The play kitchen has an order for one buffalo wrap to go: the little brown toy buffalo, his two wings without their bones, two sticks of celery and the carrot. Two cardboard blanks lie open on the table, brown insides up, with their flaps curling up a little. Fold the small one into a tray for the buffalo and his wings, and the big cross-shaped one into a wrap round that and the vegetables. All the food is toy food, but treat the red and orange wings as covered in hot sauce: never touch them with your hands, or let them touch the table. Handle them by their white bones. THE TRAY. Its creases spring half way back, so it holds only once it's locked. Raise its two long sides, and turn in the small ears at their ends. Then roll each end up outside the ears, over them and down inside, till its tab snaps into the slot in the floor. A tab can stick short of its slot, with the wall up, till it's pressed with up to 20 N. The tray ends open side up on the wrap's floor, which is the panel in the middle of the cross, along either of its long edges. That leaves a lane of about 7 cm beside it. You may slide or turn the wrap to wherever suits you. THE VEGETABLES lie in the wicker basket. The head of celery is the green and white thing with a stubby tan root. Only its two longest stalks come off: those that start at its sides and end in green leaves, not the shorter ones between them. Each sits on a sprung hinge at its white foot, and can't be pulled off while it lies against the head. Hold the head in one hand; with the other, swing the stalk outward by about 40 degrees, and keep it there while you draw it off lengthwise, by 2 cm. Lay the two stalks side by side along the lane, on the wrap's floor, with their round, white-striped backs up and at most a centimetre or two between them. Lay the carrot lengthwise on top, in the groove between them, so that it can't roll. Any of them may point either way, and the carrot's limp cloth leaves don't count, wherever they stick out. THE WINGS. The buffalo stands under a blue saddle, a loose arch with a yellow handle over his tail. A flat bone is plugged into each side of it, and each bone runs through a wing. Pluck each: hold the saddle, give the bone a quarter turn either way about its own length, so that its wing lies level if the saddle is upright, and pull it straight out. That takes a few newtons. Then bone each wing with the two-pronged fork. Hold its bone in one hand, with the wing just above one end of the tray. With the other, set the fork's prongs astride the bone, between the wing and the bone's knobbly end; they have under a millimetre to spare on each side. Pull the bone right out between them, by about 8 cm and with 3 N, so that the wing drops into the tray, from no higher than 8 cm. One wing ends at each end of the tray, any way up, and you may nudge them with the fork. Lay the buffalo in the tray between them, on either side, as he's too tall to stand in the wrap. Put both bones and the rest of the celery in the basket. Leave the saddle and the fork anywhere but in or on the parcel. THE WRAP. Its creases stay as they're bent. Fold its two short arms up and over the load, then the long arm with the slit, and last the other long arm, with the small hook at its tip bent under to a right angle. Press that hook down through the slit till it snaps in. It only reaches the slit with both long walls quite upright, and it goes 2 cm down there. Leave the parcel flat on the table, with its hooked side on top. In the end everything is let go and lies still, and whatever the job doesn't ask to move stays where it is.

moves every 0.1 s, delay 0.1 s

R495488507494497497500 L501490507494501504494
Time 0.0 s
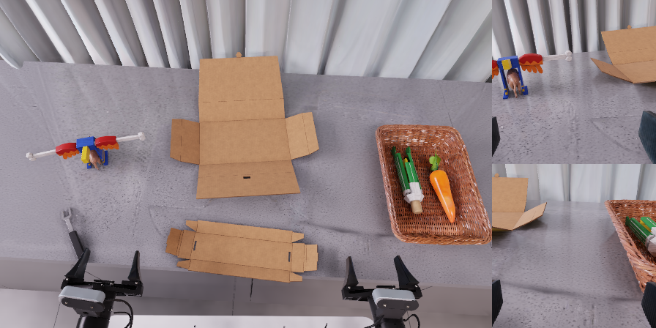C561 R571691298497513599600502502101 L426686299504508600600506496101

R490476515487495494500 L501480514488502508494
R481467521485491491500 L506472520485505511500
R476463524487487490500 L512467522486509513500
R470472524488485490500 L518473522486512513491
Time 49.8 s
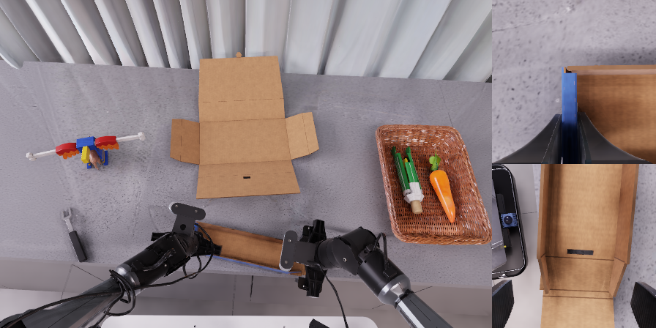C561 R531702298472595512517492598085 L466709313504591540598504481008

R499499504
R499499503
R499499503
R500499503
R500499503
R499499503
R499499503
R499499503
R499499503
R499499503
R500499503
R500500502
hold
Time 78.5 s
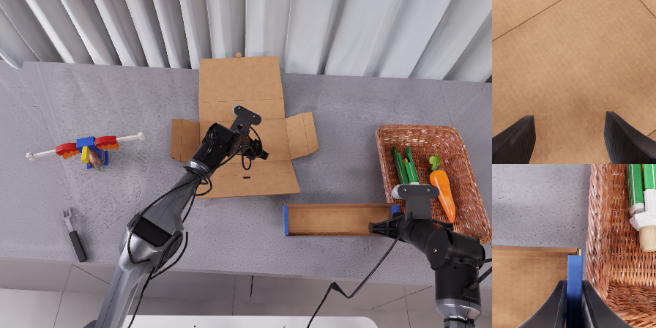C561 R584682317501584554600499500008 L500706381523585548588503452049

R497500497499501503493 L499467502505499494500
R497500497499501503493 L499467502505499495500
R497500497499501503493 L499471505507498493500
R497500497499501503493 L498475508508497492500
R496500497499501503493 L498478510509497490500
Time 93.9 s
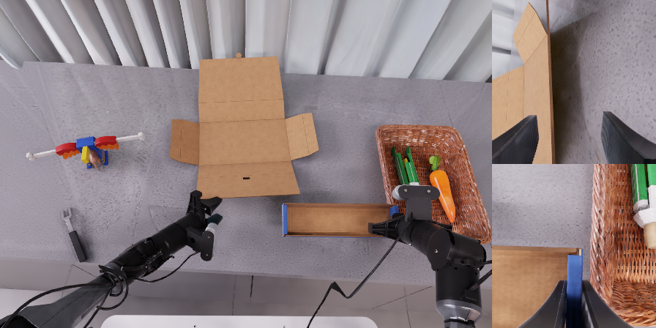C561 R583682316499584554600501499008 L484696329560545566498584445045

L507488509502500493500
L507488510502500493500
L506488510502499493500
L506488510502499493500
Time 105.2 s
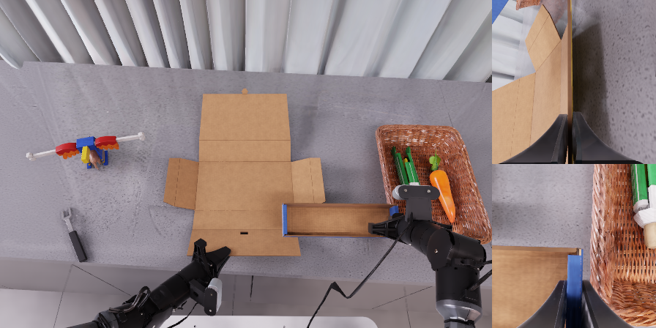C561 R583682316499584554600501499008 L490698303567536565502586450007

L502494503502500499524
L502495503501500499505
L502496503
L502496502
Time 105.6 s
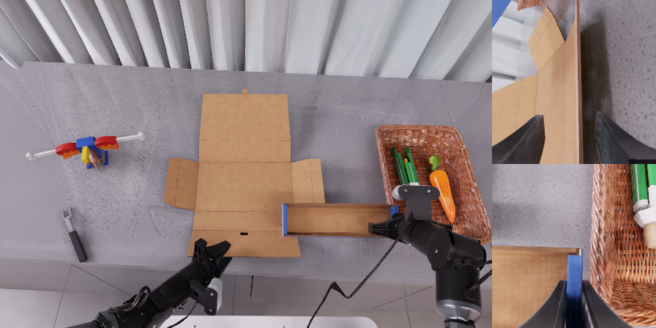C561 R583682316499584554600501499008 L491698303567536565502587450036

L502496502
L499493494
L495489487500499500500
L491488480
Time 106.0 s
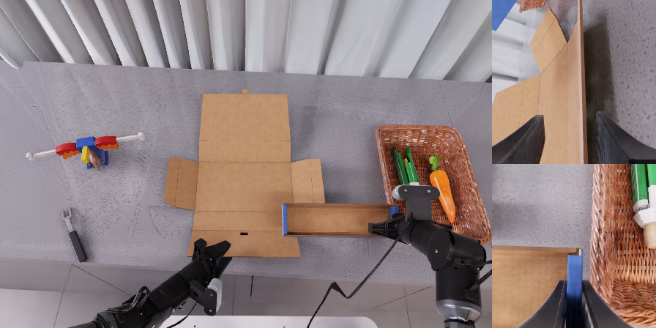C561 R583682316499584554600501499008 L490696303567534565503587452036

L489493477498500503500
L487486487496498496500
L487477497494497489500
L487470503492496483500
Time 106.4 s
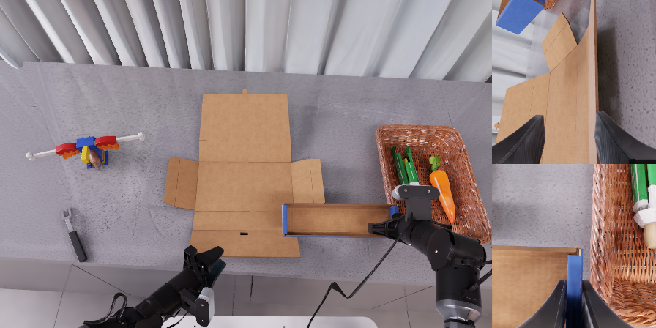C561 R583682316499584554600501499008 L487689298567532567508587451036

L487466506492495480500
L484467510492494481500
L479470515492492483500
L486482511493494489500
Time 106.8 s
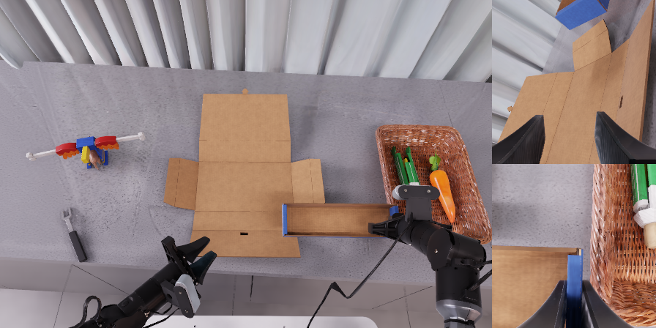C561 R583682316499584554600501499008 L480678301566522571532578446036

R490502508498498501493 L482490514492492492500
R480503516496495501493 L477493519491489493500
R482502515496495501493 L480495516493491494500
R482502518496495500493 L478495518492490494500
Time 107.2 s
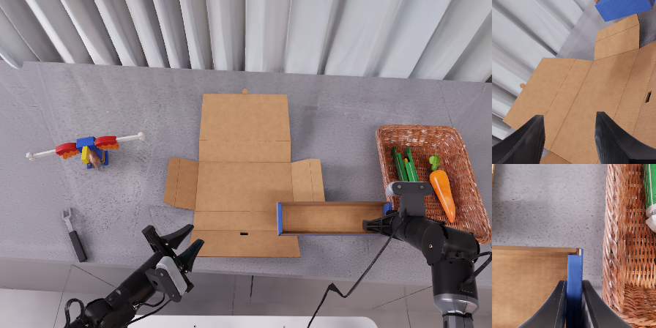C561 R579682319496586552600503502008 L473674307560521577547569445036

R479502520495495499493 L474496521491488494500
R483502516496496499493 L480497517492490495500
R482502517496497499493 L478497518492489494500
R479502519496497499493 L473497521491487493500
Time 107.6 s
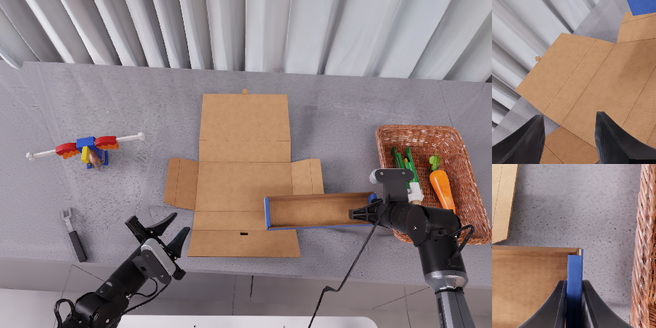C561 R572683324493588548600504506008 L465673313550524583559561447036

R484501515498498499493 L479497518492490495500
R482500516498498498493 L477497520491489494500
R480500519498498498493 L473498522489488492500
R484498516 L479500518491491493500
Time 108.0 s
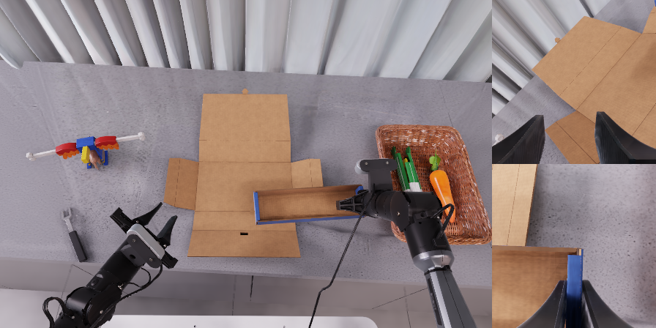C561 R566685330492589544599505509008 L456670318540527588569554452036

R483499517 L478501520490490493500
R481498519499499498493 L475501523489489492500
R486497515 L481501518490492493500
R484497516 L480502518489491493500
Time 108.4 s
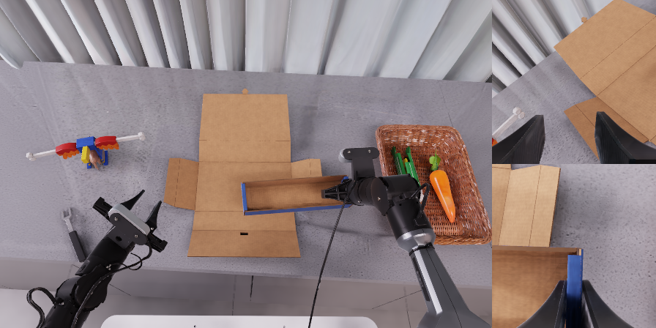C561 R559686336491590542599505509008 L447668325529531591580545459036

R481497519 L477504520487489491500
R476496523501500497493 L470504524485486489500
R474496525502501497493 L467506525484486490500
R474496525502502498493 L466507524484486489500
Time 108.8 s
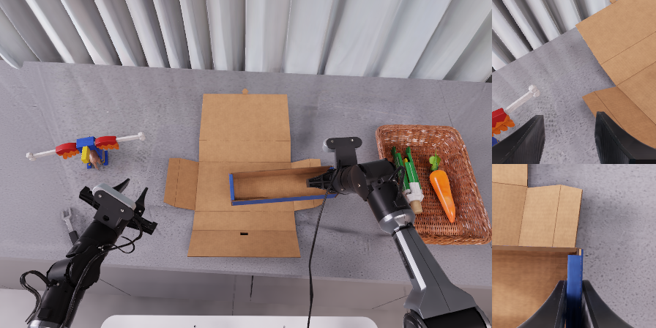C561 R551687343492591541599505510008 L438668332519540590588533466036

R474497525502502498493 L466508523484486489500
R474500524502503498493 L466509522484486489508
R475503523501503498493 L466509521484485489508
R476507522501504498493 L466511520483485490505
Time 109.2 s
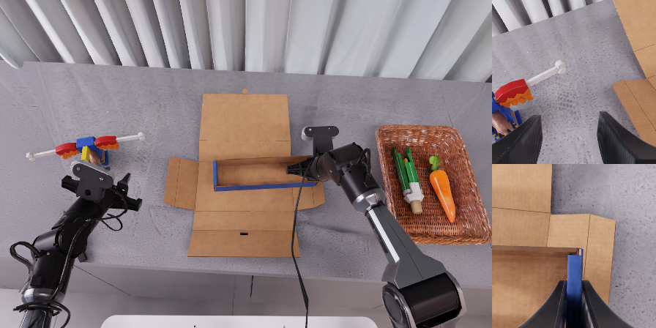C561 R540690352493591540600505507008 L426670340509553585596519478041

R478510520500505497493 L467512518483485490500
R479512519500505497493 L466513517483485491500
R481512518500505497493 L466513515483485491500
R490501511502503497493 L477509509488490494500
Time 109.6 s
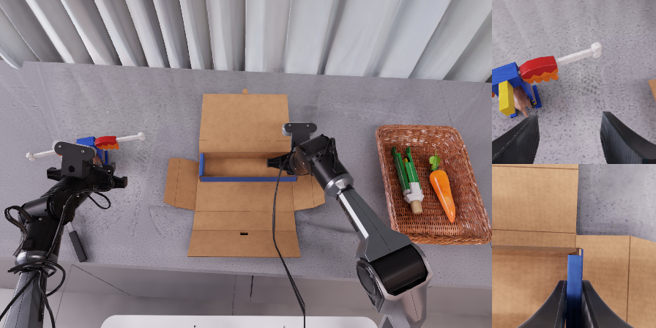C561 R531700359496593537600504501008 L415673346500567575599508493044

R499490505503502497493 L479507507490490495506
R505482502504500497493 L480506507490490495506
R506479501505500498493 L479505507490489495500
R506480501505499498493 L485504502493492496500
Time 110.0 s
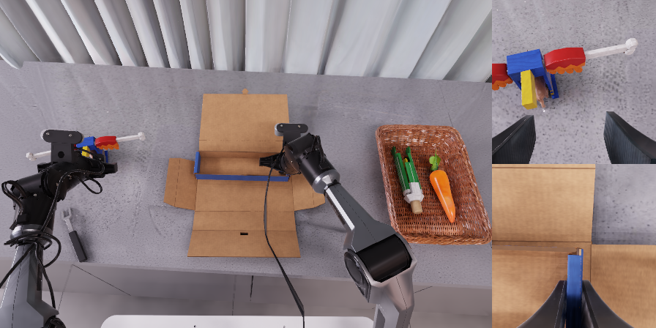C561 R528704361497594535600504498008 L407676351494575566600504505049

R507481500504499497493 L488503500494493497500
R507481500504499497493 L489502500495494498500
R507481500504499497493 L489501501495494498500
R507480500504499497493 L490501500495495498500
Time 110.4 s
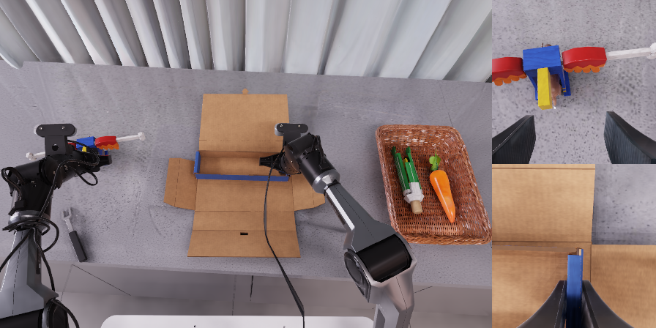C561 R528704361497594535600504498008 L402677353491578562599502513049

R506480500505499497493 L491500499495495498500
R505482500504499498493 L492500498495495499500
R504483500504500499493 L492500497495496499500
R504483500504500499493 L492500497496496499500
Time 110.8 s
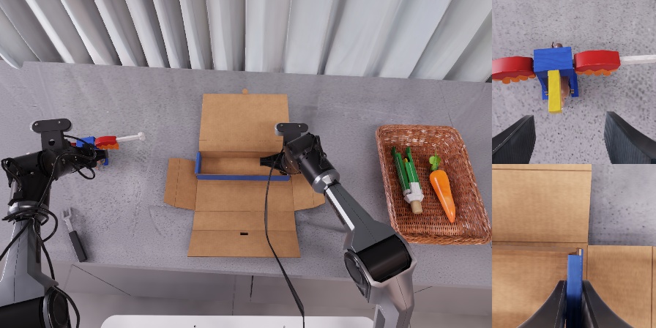C561 R529703361499594535600502498008 L400678354489581558598501518049

R504483500504500499493 L495499496497497499500
R504483500504499499493 L498498495498498499500
R504483500504499499493 L499497494
R504483500504499499493 L500497494
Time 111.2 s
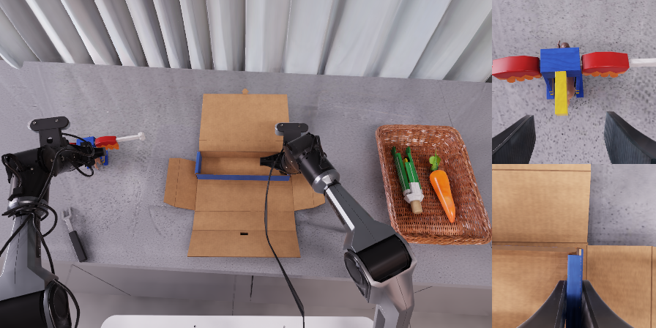C561 R529703361499593535600502498008 L398679355488582557598500520049

R504483500504499499493 L500497494
R503483500504499499493 L500497494
R503487500 L500497494
R502493499 L500497494
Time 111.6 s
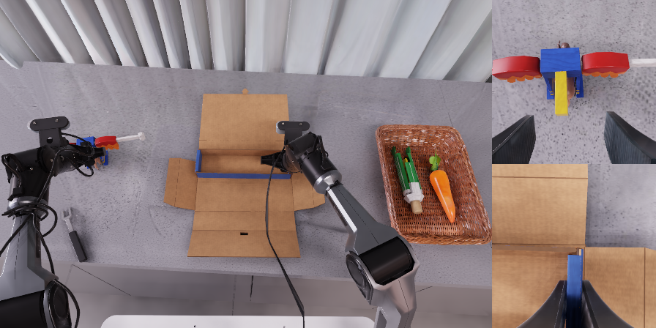C561 R529700362499593538600502498008 L398679355488582556598500520049

R502495499 L500497495
R501496499 L500497496
R501496499 L500497497
R501496499 L500497498
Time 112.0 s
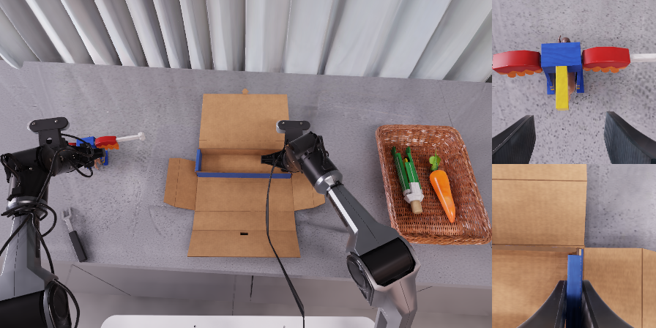C561 R529700362499592538600502498008 L398679354488583555598500521049

R502496499 L500497499
R502496499 L500497499
R502496499 L500497499
R502496499 L500497499
R502497499 L500498499
R501498500 L500498499
R501499500
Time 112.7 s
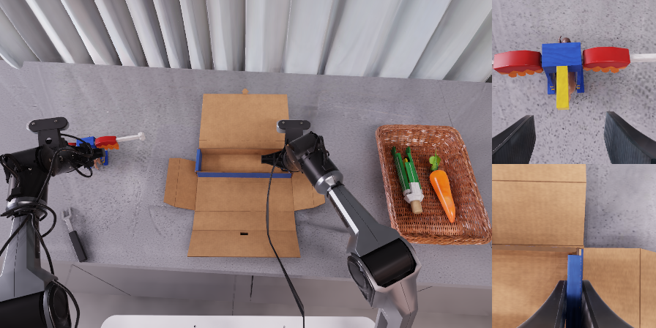C561 R529699362499592539600502499008 L398678354488583555598500521049

hold
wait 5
R500507501 L498507505500500500492
R499514501 L496514510500500500492
R499521502 L494520514
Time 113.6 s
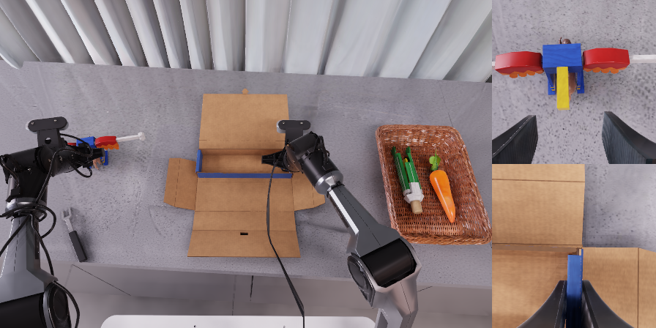C561 R530700361500592539600501499008 L398678354488582556598500521044

R498524503 L493525517499499500500
R498519503 L495520513
R498519503 L496518511499500500492
R499519502 L496516511500500500492
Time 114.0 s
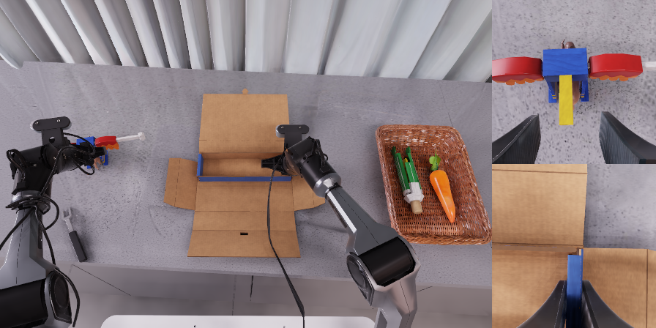C561 R530704362499592539600501500008 L396684358487583555598500522040

R499520502 L496516511501500500495
R499517502 L497513508
R499512502 L498511507
R499508501 L498510507
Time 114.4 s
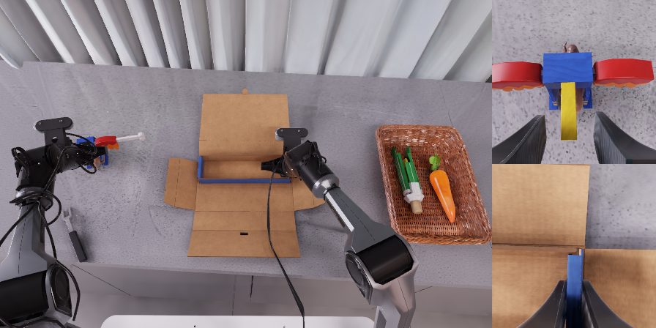C561 R530708362499592539600501500008 L395687360487582555597501522034

R499507501 L498511507500500500500
R499507501 L498511507
R499507501 L498510507
R499507501 L498509507
